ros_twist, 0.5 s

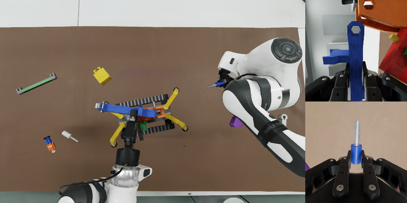R 623 -313 64, 0 0 -100, 95 31 0, 22. L 481 61 217, 99 -12 -11, -11 2 -99, 21. Camera 462 0 748, 11 0 -99, 0 -100 0

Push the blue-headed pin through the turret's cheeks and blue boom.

right_twist: {linear: {x: 0.001, y: 0.000, z: 0.000}, angular: {x: 0.00, y: 0.00, z: 0.00}}
right_gripper: {position: 0.000}
left_twist: {linear: {x: 0.000, y: -0.001, z: 0.000}, angular: {x: 0.00, y: 0.00, z: 0.00}}
left_gripper: {position: 0.000}
